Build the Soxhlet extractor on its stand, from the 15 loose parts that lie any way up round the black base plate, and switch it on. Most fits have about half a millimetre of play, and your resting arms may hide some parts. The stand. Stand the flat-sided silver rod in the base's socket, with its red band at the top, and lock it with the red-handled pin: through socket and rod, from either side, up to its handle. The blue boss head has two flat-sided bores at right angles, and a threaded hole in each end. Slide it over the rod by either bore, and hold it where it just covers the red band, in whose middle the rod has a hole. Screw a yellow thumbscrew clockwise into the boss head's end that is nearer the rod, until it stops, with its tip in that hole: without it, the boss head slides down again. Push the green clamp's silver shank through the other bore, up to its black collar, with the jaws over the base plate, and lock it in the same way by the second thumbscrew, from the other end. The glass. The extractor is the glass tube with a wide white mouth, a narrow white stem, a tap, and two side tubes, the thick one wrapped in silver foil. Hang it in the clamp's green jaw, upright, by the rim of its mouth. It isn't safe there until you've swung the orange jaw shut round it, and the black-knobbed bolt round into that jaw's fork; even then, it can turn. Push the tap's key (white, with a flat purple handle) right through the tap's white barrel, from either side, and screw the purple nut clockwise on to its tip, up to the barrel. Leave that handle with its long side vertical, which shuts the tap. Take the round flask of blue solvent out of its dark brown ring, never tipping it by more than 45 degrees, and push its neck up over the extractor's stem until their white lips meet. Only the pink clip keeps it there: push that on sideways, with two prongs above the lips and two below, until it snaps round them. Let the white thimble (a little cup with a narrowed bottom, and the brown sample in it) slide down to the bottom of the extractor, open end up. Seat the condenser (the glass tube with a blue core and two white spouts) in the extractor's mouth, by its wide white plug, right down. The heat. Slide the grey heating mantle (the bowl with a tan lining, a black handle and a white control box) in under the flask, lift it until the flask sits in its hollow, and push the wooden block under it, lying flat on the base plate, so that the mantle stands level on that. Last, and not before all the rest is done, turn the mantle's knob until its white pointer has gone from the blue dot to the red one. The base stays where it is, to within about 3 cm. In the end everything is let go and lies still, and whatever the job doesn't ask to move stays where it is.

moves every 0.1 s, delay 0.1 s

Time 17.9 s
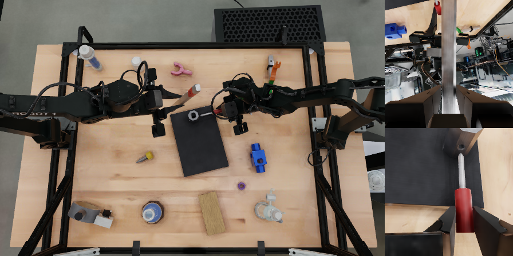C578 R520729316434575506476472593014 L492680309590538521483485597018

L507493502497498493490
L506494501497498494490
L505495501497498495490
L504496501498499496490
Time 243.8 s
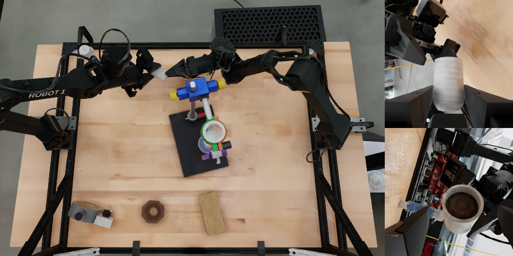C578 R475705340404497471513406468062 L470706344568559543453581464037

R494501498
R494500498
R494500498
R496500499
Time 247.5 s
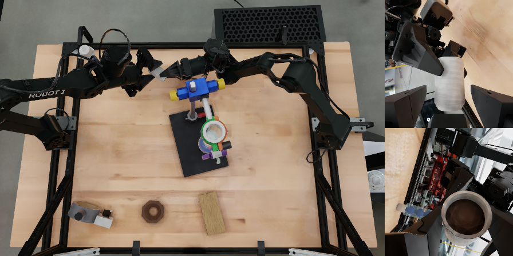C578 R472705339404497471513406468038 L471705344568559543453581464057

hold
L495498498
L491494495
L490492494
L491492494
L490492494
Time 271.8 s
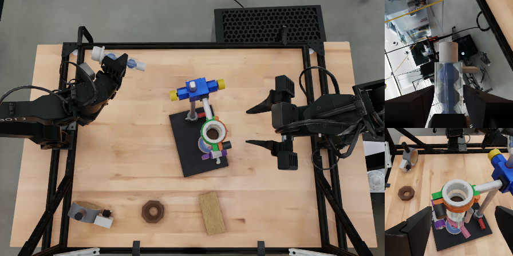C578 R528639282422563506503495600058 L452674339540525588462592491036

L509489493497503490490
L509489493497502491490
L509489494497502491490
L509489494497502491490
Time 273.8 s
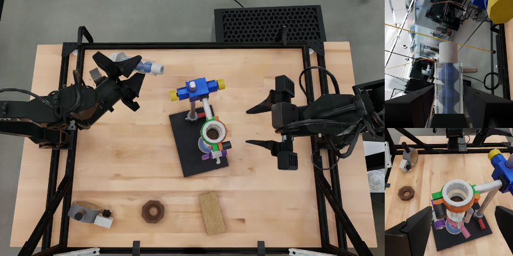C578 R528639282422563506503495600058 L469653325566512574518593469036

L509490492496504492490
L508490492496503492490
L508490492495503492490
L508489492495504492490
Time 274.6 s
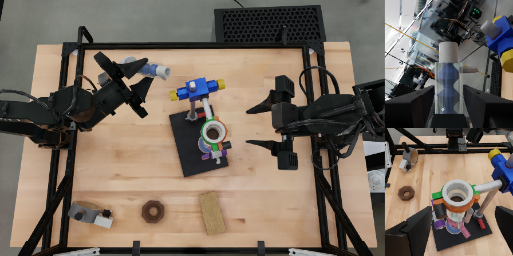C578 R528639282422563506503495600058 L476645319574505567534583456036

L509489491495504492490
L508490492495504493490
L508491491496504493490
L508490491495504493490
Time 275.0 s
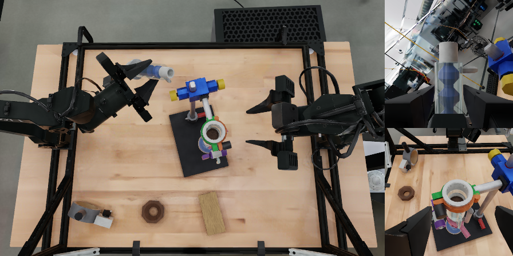C578 R528639282422563506503495600058 L479642316578501563540576449036

L509490491495504493490
L508490492495504493490
L508491491495504493490
L509491491495504493490
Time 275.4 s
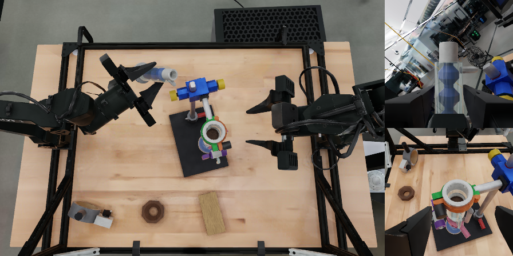C578 R528639282422563506503495600058 L482638313581498559544569442036

L509490490495504493490
L508490491495504493490
L508491491495505493490
L509491491495505493490
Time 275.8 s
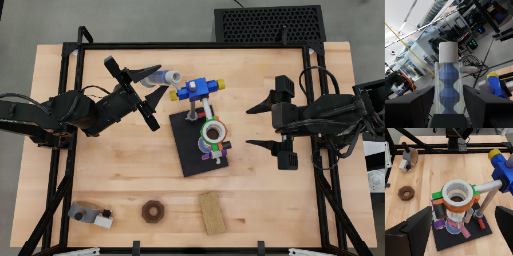C578 R528639282422563506503495600058 L486635309583494555547560435036

L509491490495505493490
L509492491495504494490
L509492491495504494490
L509492490495505494490
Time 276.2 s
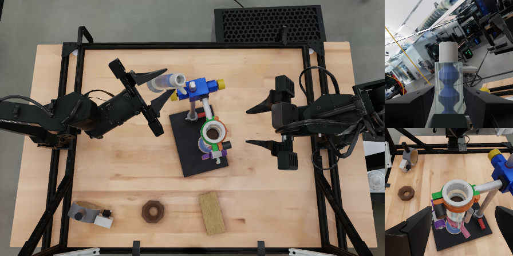C578 R528639282422563506503495600058 L489632306586491551548551429036

L510492489495505493490
L509493490495504494490
L509494490495505494490
L509493490495505494490
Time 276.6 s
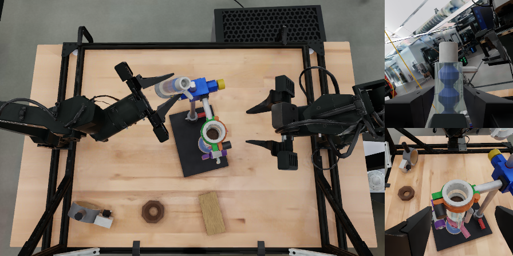C578 R528639282422563506503495600058 L493629302588487546547542422036

L511494489495505494490
L510494490496505494490
L510494491496505494490
L510495490495505494490
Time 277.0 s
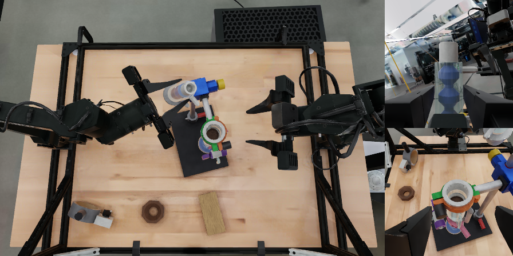C578 R528639282422563506503495600058 L497627298589482541545534417036

L510495490494505494490
L510495490495505495490
L511496489496505495490
L510497489496505495490
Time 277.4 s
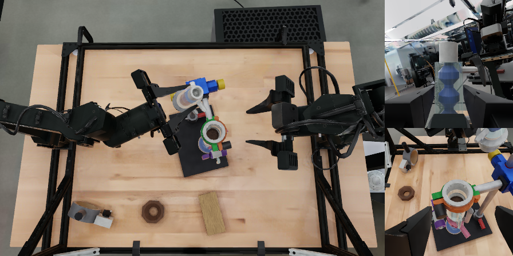C578 R528639282422563506503495600058 L501626294590479537542524412036

L511498489495505495490
L510498490495505495490
L510499491496504495490
L510499491496504496490
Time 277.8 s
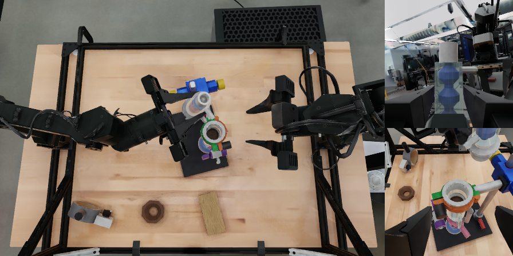C578 R528639282422563506503495600058 L505626290591475533538516409036

L510500491496505496490
L508500492497504496490
L507500494497503497490
L506501494498503498490
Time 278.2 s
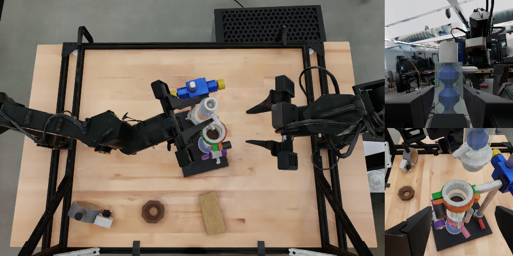C578 R528639282422563506503495600058 L509627288591472530534511407036

L505500495498503497490
L506501495498502497490
L505502496498502498490
L504502496499502499490
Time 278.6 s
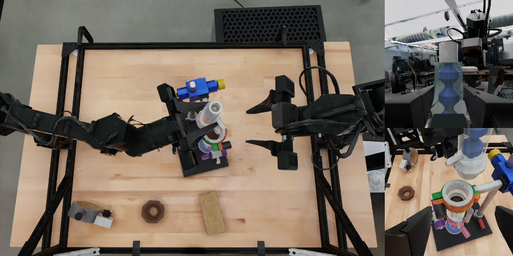C578 R528639282422563506503495600058 L511628286591471528531507405036

L504501497499502498490
L504501497
L504501497499502499490
L504501497499502499490
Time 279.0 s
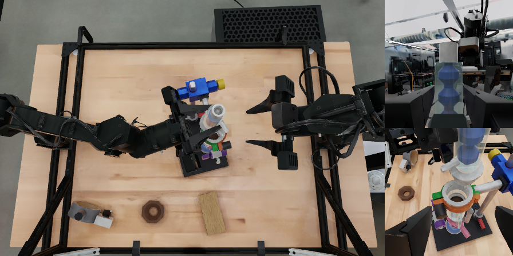C578 R528639282422563506503495600058 L513629285591470527529505405036

L502500497
L502501497499501498490
L502502498
L503503498499501499490
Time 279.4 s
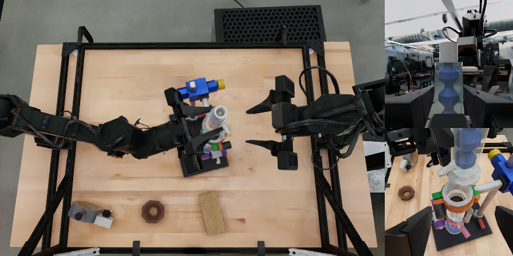C578 R528639282422563506503495600058 L514629284591468526528503404036

L502503498499502499490
L502504498
L502503498
L501501498
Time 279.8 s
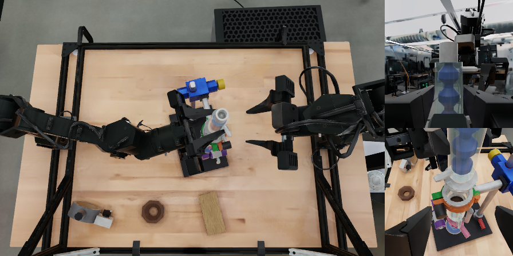C578 R528639282422563506503495600058 L515631283592468525527502404036

hold
L499498499
hold
hold
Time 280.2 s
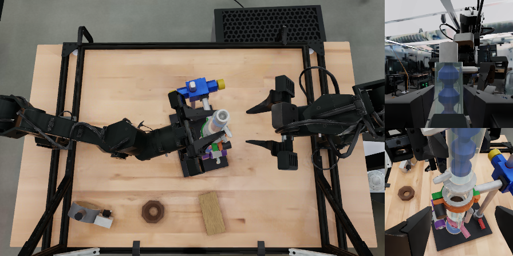C578 R528639282422563506503495600058 L515631283592468524527502404036

hold
L499503500
L499507500
L499510499
L500509499
L500508499
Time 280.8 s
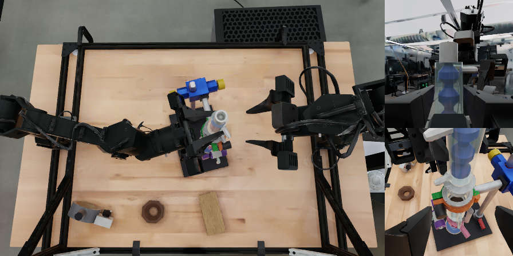C578 R528639282422563506503495600058 L515633283591468524526502404036

L500508500
L500508500
L500507500
L501507501
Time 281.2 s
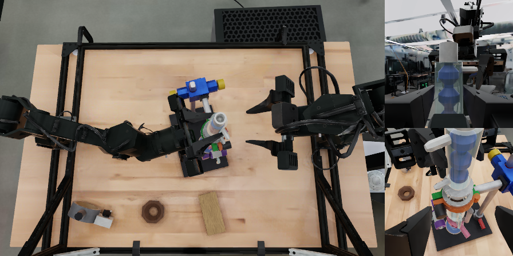C578 R528639282422563506503495600058 L514636283591467524526502404036

L501507500
L501507500
L500506500
L500506500
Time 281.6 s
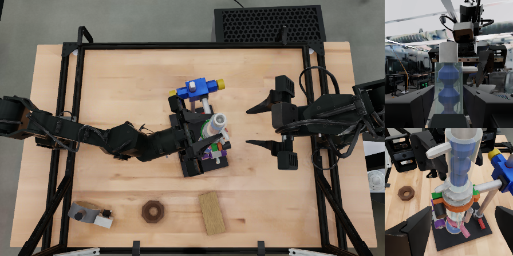C578 R528639282422563506503495600058 L514638283591468524526502404036

L500506500
L501506500
L501508500
L500507501
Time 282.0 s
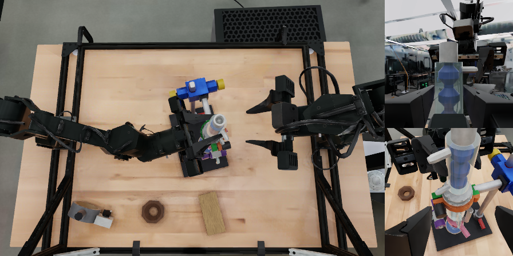C578 R528639282422563506503495600058 L514640283591468524526502404036

L500506500
L500503500
L501503500
L501502500
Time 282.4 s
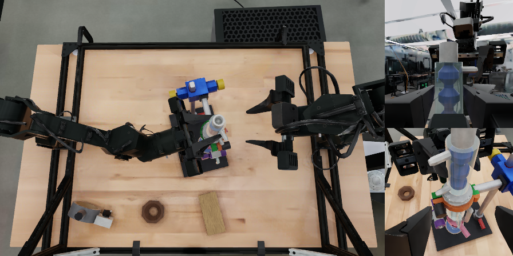C578 R528639282422563506503495600058 L514640283591467524526502404036

hold
L501502500
hold
L501502500
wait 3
R499503495499499498522 L500500500501500499522
R499505489498498497522 L500501499501500500522
R499506486498498497514 L500501501500500500519
R499506487498499498500 L497500499
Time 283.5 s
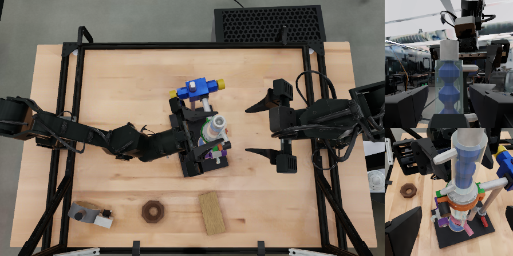C578 R528641279424565503501496600079 L515641283592468524526503404056

R500506488498499498500 L494501499
R500507488498499497500 L490503498499500500500
R499507487498498497500 L487503497
R499507487498498497500 L487504497
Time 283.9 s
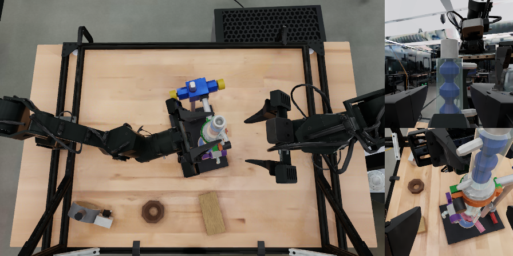C578 R528644274427568500500499600079 L511642282592468524526502403056

R499507488498499497500 L487504497
R499507488498499496500 L486503498501500500500
R499507488498499496500 L486502497
R499508488498500497500 L486501496503501501500
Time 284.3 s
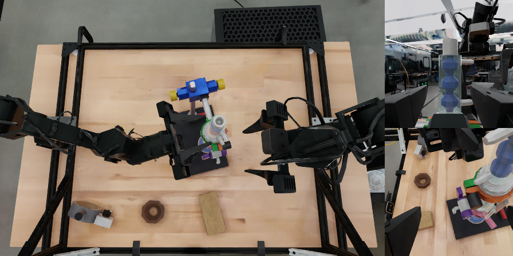C578 R528647269430572498498501600079 L506644281592468524526502403056

R499508488498500497500 L486500496505502502500
R499508488498500497500 L487498496506502503500
R499508489498500496500 L487499495507502503500
R499509489497500496500 L486501494508503504500
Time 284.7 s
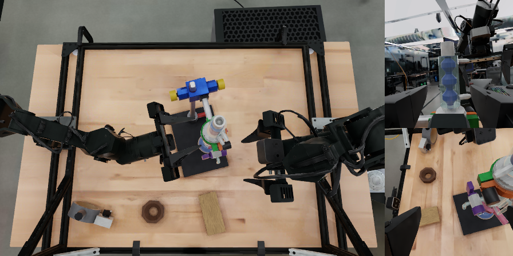C578 R527649265433574496498504600079 L501643279593469520524509403056

R499508489497500497500 L486501494508504504500
R499509489498500497500 L487501494508504505500
R499510488498500496500 L488503492509504505500
R498509489498501496500 L489504492510504505500
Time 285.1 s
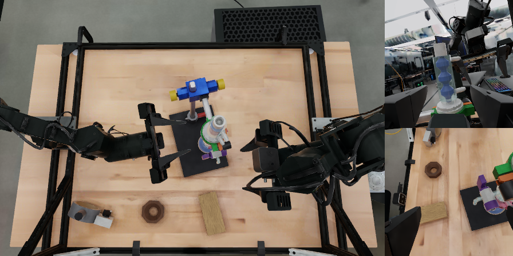C578 R527653260436577494499507600079 L496644277596474512518521404056

R498509490497501496500 L489505492510505505500
R499509489497501496500 L489506492511505506500
R499510490498501496500 L490508492511505506500
R498510490498501496500 L491507492511505506500
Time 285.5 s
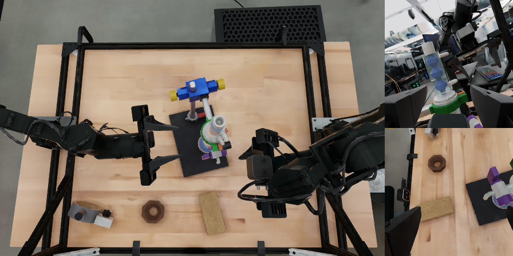C578 R527658255442581492501511599079 L491647273598482501508537408056

R498510490498501496500 L491508492511506506500
R498510491498501496500 L491509492511506507500
R498510491498502496500 L491509492511506507500
R498511491497502496500 L491508492511506506500
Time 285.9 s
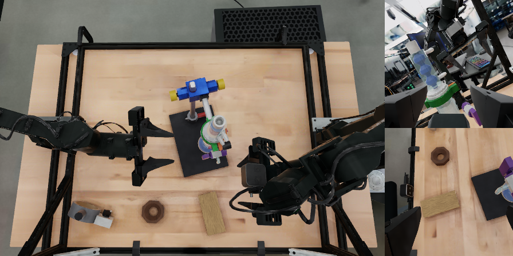C578 R526662252446584491503513599079 L488650270599493491496551414056

R498511491497502496500 L491508492511506506500
R498511492497502496500 L491508492511507506500
R497512492498502495500 L491508493510507506500
R497512492498503495500 L490508492510508506500
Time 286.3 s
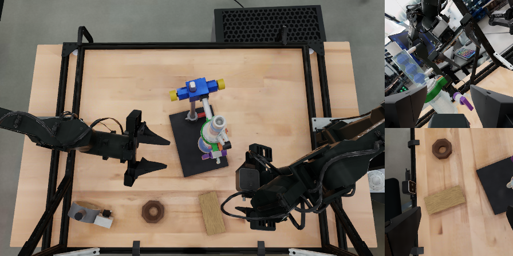C578 R526666249450586490507516599079 L485654267598503482484560422056

R497512493498503496500 L491508493510508506500
R497513493498503496500 L490507493509508506500
R497513493498503496500 L489507493509508506500
R497512493498502496500 L489507493509508505500
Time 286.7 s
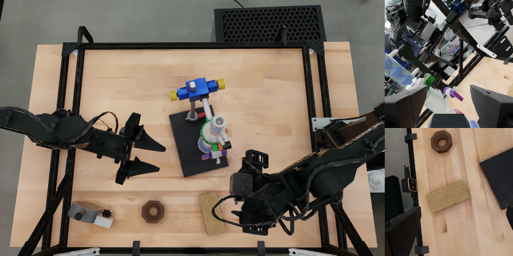C578 R525672246455589490513517598079 L480658264595516472469568434056

R497512494498503496500 L489507494508508505500
R497513494498503495500 L489506494507508505500
R497513495498503495500 L489506494507508505500
R497512494497503496500 L488506495506508505500
